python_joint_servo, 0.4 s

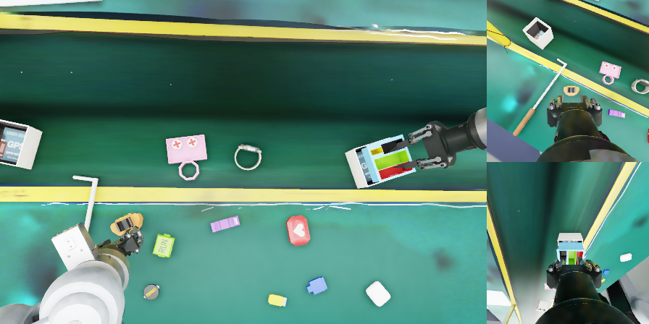R joints 8 45 -59 44 -157 -25 85, 542 -365 111, -14 43 -89, -95 -30 0, 32. L joints 13 -31 47 -122 -141 -4 -85, 379 215 102, 23 12 -96, 45 -89 0, 54. Camera 430 12 868, 13 -6 -99, 0 -100 6
right.servo_j([0.142, 0.782, -1.035, 0.775, -2.741, -0.436, 1.488])
right.gripper.move(0.032)
left.servo_j([0.233, -0.537, 0.829, -2.131, -2.458, -0.062, -1.479])
left.gripper.move(0.054)

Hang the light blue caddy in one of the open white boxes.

right.servo_j([0.170, 0.811, -1.180, 0.736, -2.665, -0.477, 1.425])
right.gripper.move(0.000)
left.gripper.move(0.055)
